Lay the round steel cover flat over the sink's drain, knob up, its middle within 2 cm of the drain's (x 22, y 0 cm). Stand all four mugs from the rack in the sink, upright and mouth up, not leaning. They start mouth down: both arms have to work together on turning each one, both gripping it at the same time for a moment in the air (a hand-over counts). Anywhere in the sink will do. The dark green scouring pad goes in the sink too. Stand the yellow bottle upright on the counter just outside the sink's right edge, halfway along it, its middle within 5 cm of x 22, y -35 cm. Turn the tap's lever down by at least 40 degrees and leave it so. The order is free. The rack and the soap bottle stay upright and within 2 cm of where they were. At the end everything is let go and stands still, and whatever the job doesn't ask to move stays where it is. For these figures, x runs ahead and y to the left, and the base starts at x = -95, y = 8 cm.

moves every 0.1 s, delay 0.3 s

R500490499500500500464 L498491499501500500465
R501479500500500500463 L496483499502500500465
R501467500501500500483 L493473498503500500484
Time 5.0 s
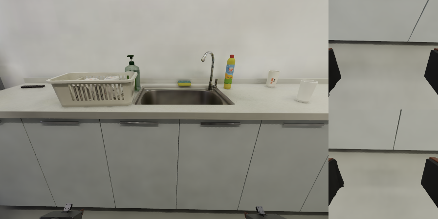C523 R614706383499567574600501501072e618660251 L384703386499566575600501500072e379659253 E500523

R501459499 L491466496503500500500
R501457499 L491463496503500500500
R501456499 L491463497503500500500
R501459499 L491466497503500500500
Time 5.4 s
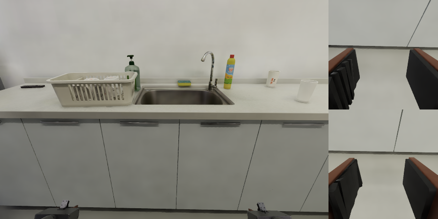C523 R613696381498568574600501502038e618660251 L382694385499563577600501501039e377659252 E500523

R502462500500500499500 L491468497504500500500
R501466500 L493472498503500500500
R501468502 L494476498502500500500
R501473501 L494478499502500500500
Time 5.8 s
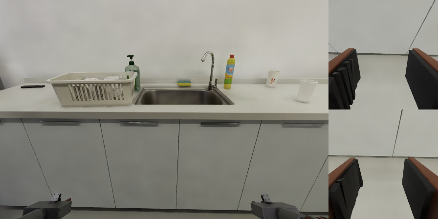C523 R612680379498568573600501501037e619660254 L378678383499560580600501500039e372658251 E500523

R502474501 L494480499502500500500
R502475500 L495480499502500500500
R501475501 L495480499502500500500
R501474500 L495479498502499499500
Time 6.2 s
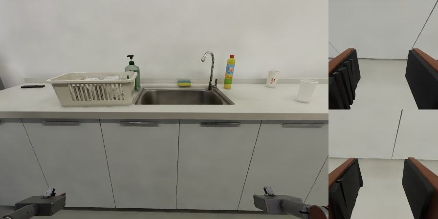C523 R612668379498568573600501502037e620659260 L375668382499557582600501500039e368656250 E500523

R501474500 L494479498502499499500
R501474499 L494479498
R501473499 L494479498502500500500
R501474500500500500500 L495478499
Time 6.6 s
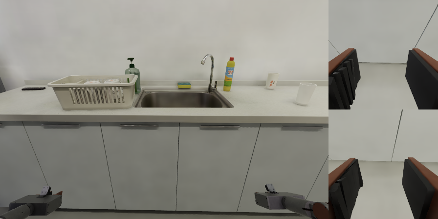C523 R612662378498568573600501502037e621657262 L373662381499554584600501501039e367654248 E500523

R501483499500501499500 L497488499
R501482499 L497487499501500500500
R501478499 L495483498
R501474499 L494479498502500500500
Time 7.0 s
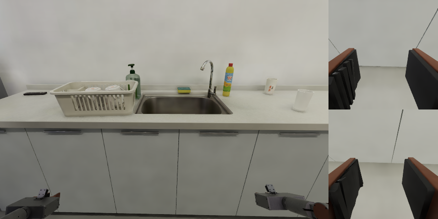C523 R615659380498568573600501502037e624653263 L374660382499552585600500501039e369650247 E500523

R500474499 L495478498
R501474500500500500500 L494480498501499500500
R501483499501501500500 L497488500
R501482499e487481495 L497488499501500500500e497477494
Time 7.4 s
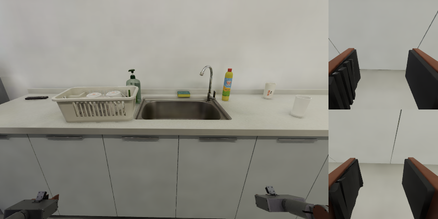C523 R613661376498569573600501502037e621654259 L370662377499550587600500501039e367650240 E500523

R500479498e485479498 L495482498502500500500e494474492
R501474499 L494479498
R501473499 L494479498501500500500
R501474500500500500500 L494478498502500499500
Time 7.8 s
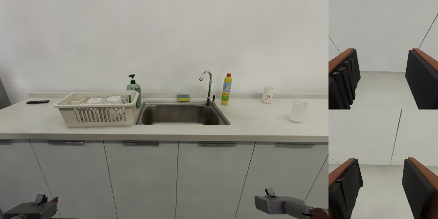C523 R612664374498568573600501501037e618656256 L368667376500548588600500500039e366651237 E500523

R500483499500501499500 L497488499
R500483499e482481498 L497488499501499500500
R500478499e476478501 L495483498
R501474499 L494479498502500500500
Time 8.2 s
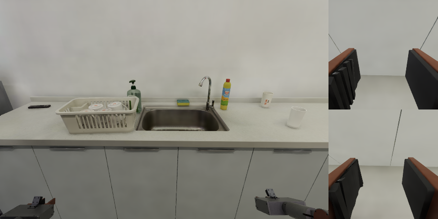C524 R612664371500568573600501500037e608656253 L365668375501546589600500499039e363650233 E500523

R501474499 L494478498
R500474499 L494480497501500500500
R500478500e461473507 L496483499
R500483500e482480504 L497488499501499500500
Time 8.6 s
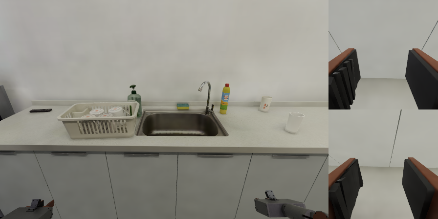C523 R613668373499568573600500502037e602659255 L365672375499544590600500501039e366652232 E500523

R500491500 L498494500
R501496501 Le495495500
R501498501 Le494498500
R502498501
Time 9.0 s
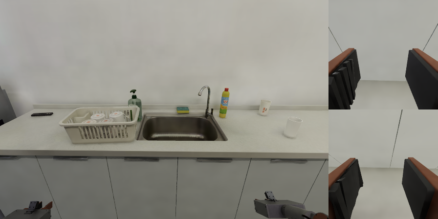C523 R611669372498568573600501502037e589658256 L362674373499542591600500501039e365652229 E500523

R501498502e508501501
R501498502e511502501
R502499500
hold
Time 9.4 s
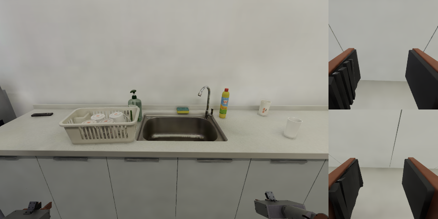C523 R611669372498568573600501501037e588658256 L361675373498542591600500502039e364652229 E500523

Re506501501
Re509501500
Re508501500
Re508501500
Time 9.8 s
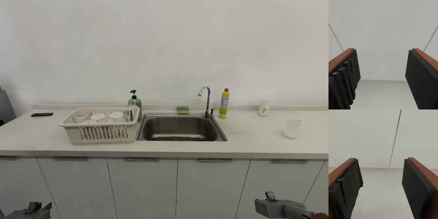C523 R611669372499568573600500502037e588658256 L361675373498542591600500502039e364652229 E500523

Re508501500
L498497501501501501500e496498500
L492493503502502505500e491496501
L483487506504503512500e486494502
L475479510506505518500e480492504
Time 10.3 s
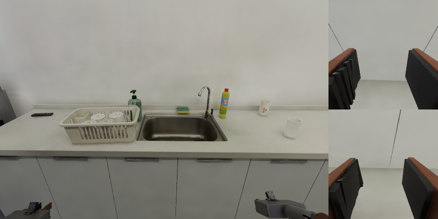C523 R611669372499568573600500501037e588658256 L361675373498542591600501502039e363652229 E500523

L469472513507507523500e473488505
L465463515509508528500e467485507
L465455517510510533500e463481508
L468448518511512537500e460476510
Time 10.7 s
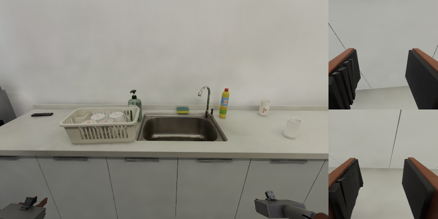C523 R611669372499568573600500502037e588658256 L354668376497535594598521496039e357649230 E500523

L473440519512514541500e457471513
L480436519513516545500e456466515
L488432519514517548500e456461518
L498433517514519551500e457457521
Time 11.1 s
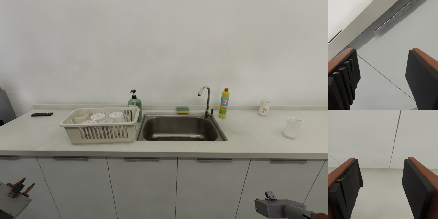C523 R611669372499568573600500502037e588658257 L340648383499518598573568488039e341640234 E500523

L508434515514521553500e458451524
L518437512515522554500e461446527
L526444509516524556500e466443529
L532452506515526556500e471439532
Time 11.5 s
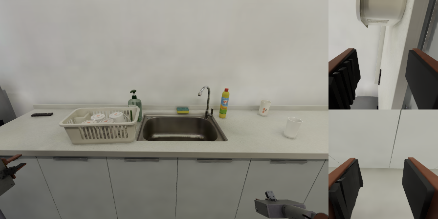C523 R611669372499568573600500502037e587658257 L338619391520503598504600496038e323624242 E500523

L534460502515527556500e477437534
L534467498515528555500e484435535
L532474495514529553500e490434536
L530480493512531552500e497434538
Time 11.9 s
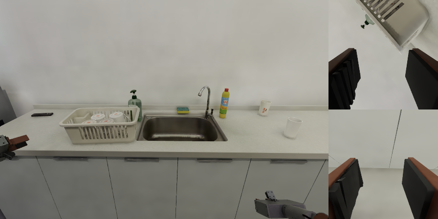C523 R611669372499568573600500502037e587658257 L350598393551513585432567530038e309600254 E500523

L526484492510532550500e504436539
L521484491509532548500e511438538
L517486490508532545500e517441537
L514486490505532542500e522444535
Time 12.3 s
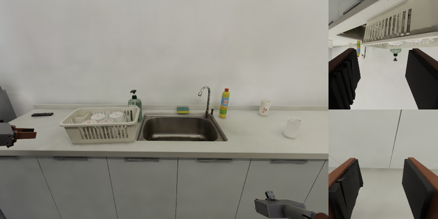C523 R611669372499568573600500502037e587658257 L363588390563546563430496572038e306573269 E500523

L509480490504530540500e526447533
L510479491502529537500e530453531
L509478490500527533500e532457529
L509477491499525530500e533462526
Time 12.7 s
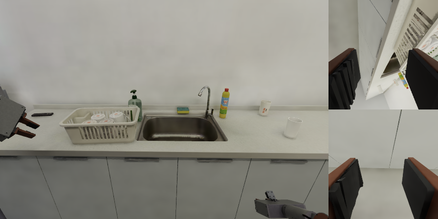C523 R611669372499568573600500502037e587658257 L369583385546579541489459591038e313548285 E500523

L509477491498523528500e534466524
L510478491497520524500e534471521
L511479492496518521500e532476518
L510480493496515518500e529480515
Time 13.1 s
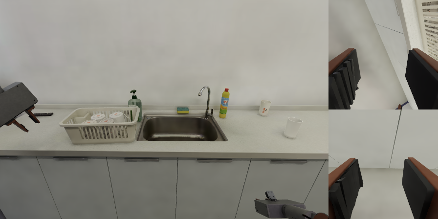C523 R611669372499568573600500502037e587658257 L372574381516595527544469584038e326531296 E500523

L509483494497512515500e525484512
L508486495497510511500e520488509
L507490496498507508500e514491506
L504494498499503504500e508495503
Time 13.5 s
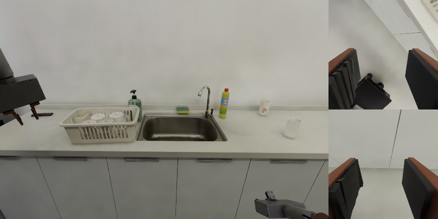C523 R611669372499568573600500502037e587658257 L376566377492598520570491571038e338521304 E500523

L501498499e503498501
hold
hold
hold
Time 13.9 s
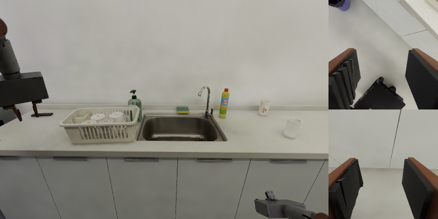C523 R611669372499568573600500502037e588658257 L378563376484597519576500565038e343518306 E500523

hold
R495494505501499501500e501499505
R480477518504495504500e505499516
R461454533509491509500e509497530
R444431542514486512500e514494543
R430411542516481513500e518489554
R422396533516477512500e522482565
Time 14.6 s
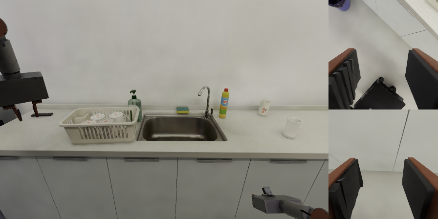C523 R605663377492565576600505506037e589657262 L378563376484597519576500565038e343518306 E500523

R419386518515474511500e525474572
R420384499514471508500e527464575
R427390480512470504500e530455574
R439403463509470499500e532446570
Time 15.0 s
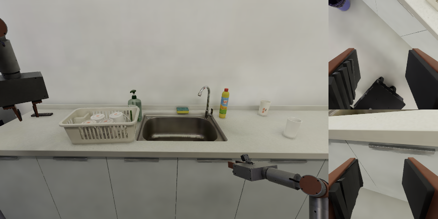C523 R574625392457543579590520538037e596652285 L378563376484597519576500565038e343518306 E500523

R454419452507472494500e533438563
R469436448505476491500e534434554
R484452448503480488500e535432544
R498464452502484486500e534432534
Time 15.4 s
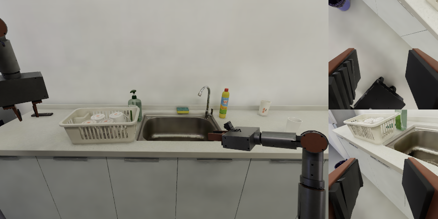C523 R544582380424531557563516576037e609632314 L378563376484597519576500565038e343518306 E500523

R508474458501488485500e531436525
R513482465499492486500e528443516
R515487473499495489500e523454509
R514490482500497492500e517467505
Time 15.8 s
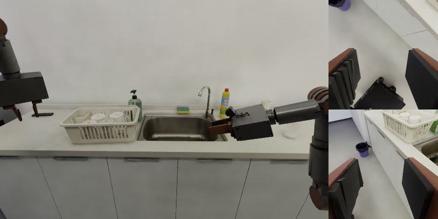C523 R539564358417544534540505592037e622606332 L378563376484597519576500565038e343518306 E500523

R509494490500498495500e510480502
R503497496e504491501
hold
hold
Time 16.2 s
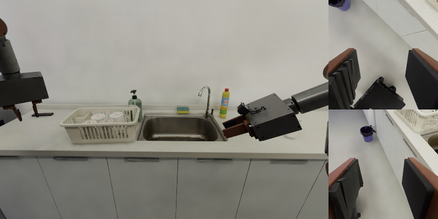C523 R544560348422556527533500594037e631589336 L378563376484597519576500565038e343518306 E500523

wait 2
B505499500
B510497500
B514496500
B518495500
B519494500
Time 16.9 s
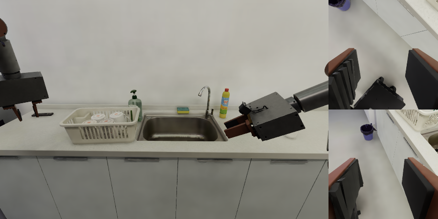C523 R545559347422557527533500595037e632587337 L378563376484597519576500565038e344518306 E500523

B519494500
B519493500
B519493500
B519493500
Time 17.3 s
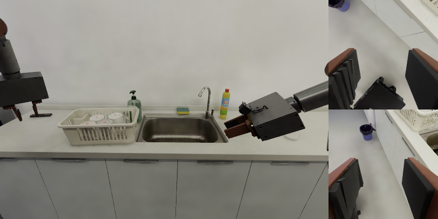C524 R546560347423557527533500594037e633588336 L379563377485597519576500565038e344519307 E500523

B519494499
B519494499
B519494500
B519494500
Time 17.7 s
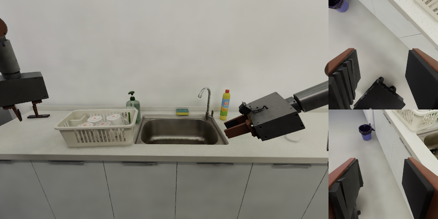C523 R543557348422557527532500595037e630585337 L377560376484597519576500565038e342515306 E500523

B519494499
B519494499
B519493500
B519493500
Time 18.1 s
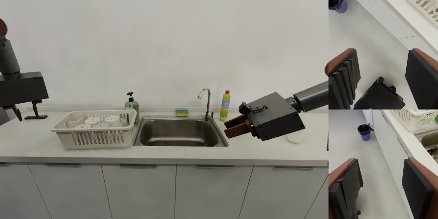C523 R545562344423557527534500594036e632590333 L379565374485597519576500565038e344521305 E500523

B519493499
B519494499
B519494499
B519494499
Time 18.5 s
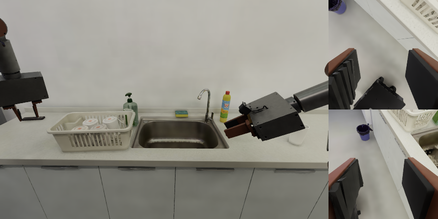C523 R545559350422557527533500594036e632587339 L379562379484597519576500565038e344518309 E500523

B519494500
B519493500
B519493499
B519493500
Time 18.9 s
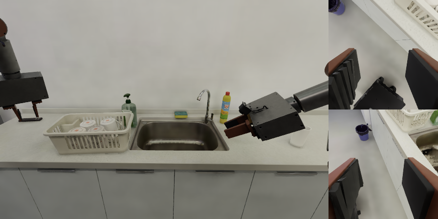C523 R545559347423557527533500594036e632587336 L378563377485597519576500565038e343518307 E500523

B519494500
B519494499
B519494499
B519494500
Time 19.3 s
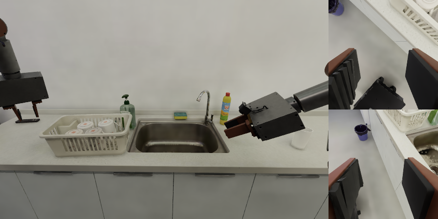C524 R546559348423557528534500594036e633587336 L380562378485597519577500564038e344518309 E500523

B519494500
B519494499
B519493499
B519493500
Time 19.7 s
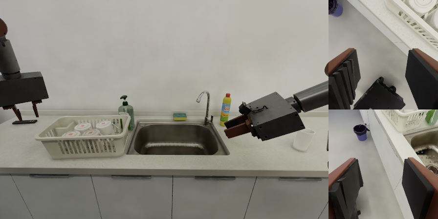C523 R546557349423557527533500594036e633585338 L379560379485597519576500565038e344516310 E500523

B519493500
B520494499
B520494499
B519494499
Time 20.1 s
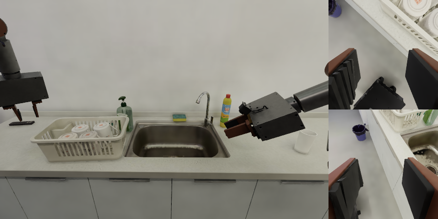C524 R543559348423557527533500594036e630587337 L376562378485597519576500565038e341518308 E500523

B519494499
B519493499
B519493500
B519493500
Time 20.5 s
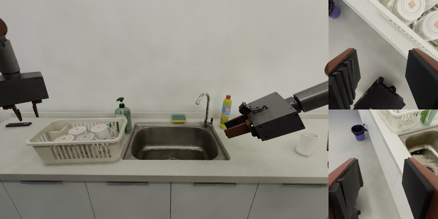C523 R546558347423557528534500594036e633586336 L380561378485597519576500564038e345517309 E500523

B519494500
B519494499
B519494499
B519494499
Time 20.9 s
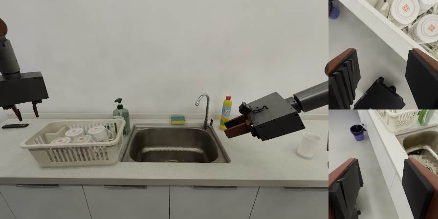C524 R548560347423557527533500594036e634588336 L381563377484597519576500565038e346519307 E500523

B519493500
B519493500
B519493499
B519494499
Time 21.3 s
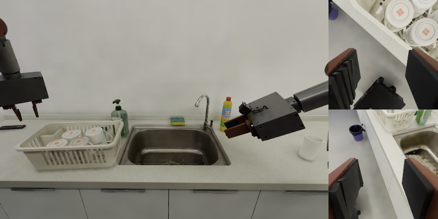C523 R542560348423557527533500594036e629588337 L376563377484597519576500565038e341519307 E500523

B519494500
B519494500
B519494499
B519494499
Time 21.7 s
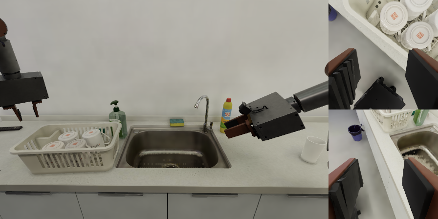C523 R543560349423557527533500594036e630588339 L376563378484597519576500565038e342519309 E500523

B519494500
B519493500
B519493499
B519493499
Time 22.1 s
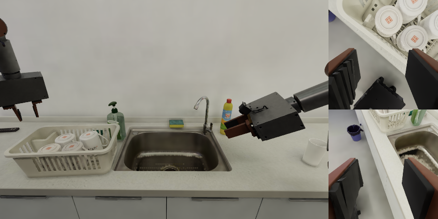C523 R545559347423557527533500594036e632587336 L379562376484597519576500565038e344518307 E500523

B520494499
B520494499
B520494500
B519494500
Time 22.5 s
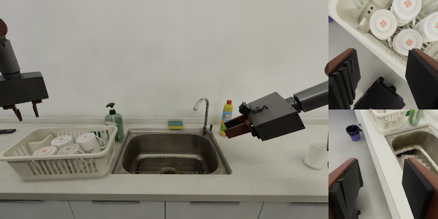C523 R546561348423557528534500594036e632589336 L379564379485597519577500564038e344520310 E500523

B519493500
B519493500
B519493499
B519494499
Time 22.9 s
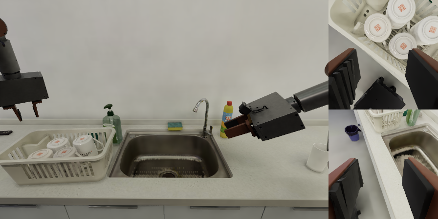C524 R545560349422557527533500594036e632588338 L379563377484597519576500565038e344519308 E500523

B519494499
B519494500
B519494500
B519494500
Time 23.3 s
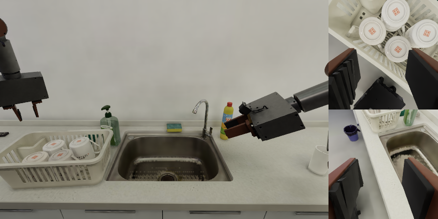C523 R545558348423557529535500594036e631586335 L379561380485597519577500564038e343517311 E500523

B519494499
B519493499
B519493500
B519493500
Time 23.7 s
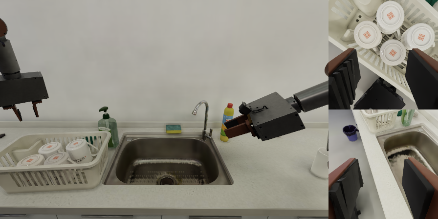C523 R544555350423557527533500594036e631583339 L378558379484597519576500565038e343514309 E500523

B519494499
B519494499
B519494499
B519494500
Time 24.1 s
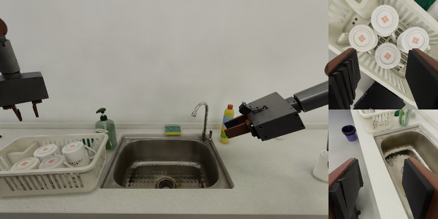C524 R546559347423557527533500594036e633587336 L379563376484597519576500565038e344518307 E500523

B519493500
B519493499
B519493499
B519494500
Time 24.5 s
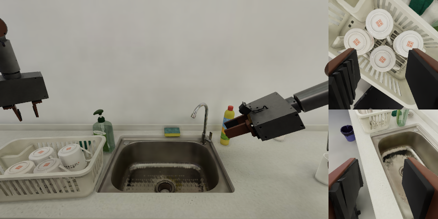C522 R541553349423557527533500594036e628582338 L375557378484597519576500565038e340512308 E500523

B519494500
B519494499
B519494499
B519494499
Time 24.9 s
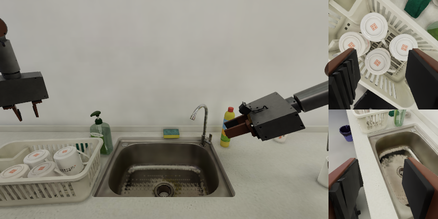C524 R545561348423557527533500594036e632589337 L378564377484597519576500565038e344520307 E500523

B519494499
B519493500
B519493500
B519493499
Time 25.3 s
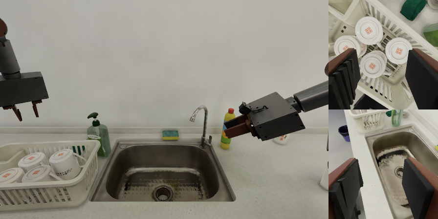C523 R543555350422557527532500595036e630583340 L376559378484597519576500566038e342514309 E500523

B520494499
B520494499
B520494500
B519494500
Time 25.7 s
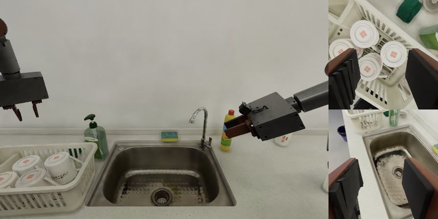C523 R543558348422557527533500595036e630586338 L376561377484597519576500565038e341517307 E500523

B519494500
B519494499
B519493499
B519493499
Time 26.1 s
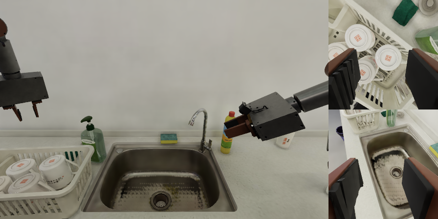C523 R545558349422557527533500595036e632586339 L378562378484597519576500565038e343517308 E500523

B519493500
B519494500
B519494499
B519494499
